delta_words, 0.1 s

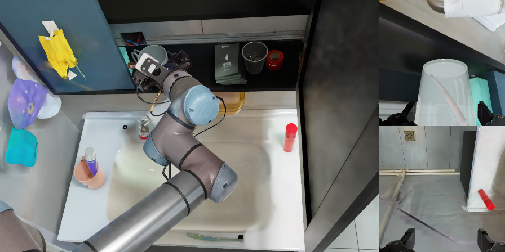R 384 754 345, 4 87 49, -100 -1 9, 88. L -207 790 645, -47 42 78, -86 0 -52, 87. Camera 1181, -12 87 48, 99 13 0

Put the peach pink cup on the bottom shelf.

L right 5 up 1 near 6 tipaway 0 open 1
